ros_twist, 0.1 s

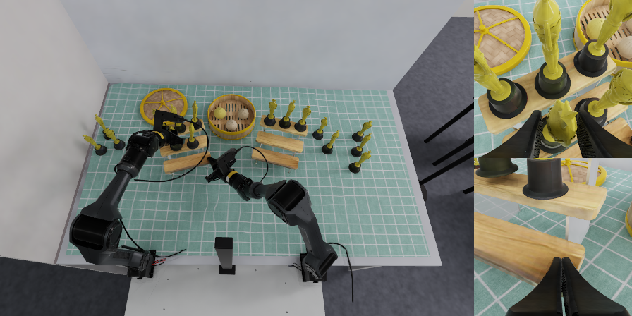R 387 81 69, 70 65 -29, 68 -73 -1, 0. L 423 215 212, 68 -15 -72, -21 -98 0, 29. Camera -89 -18 1022, 46 -1 -89, 2 -100 2

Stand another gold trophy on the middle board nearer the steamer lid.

right_twist: {linear: {x: 0.000, y: 0.000, z: 0.000}, angular: {x: 0.00, y: 0.00, z: 0.00}}
right_gripper: {position: 0.000}
left_twist: {linear: {x: -0.002, y: -0.002, z: -0.023}, angular: {x: 0.00, y: 0.00, z: 0.00}}
left_gripper: {position: 0.022}
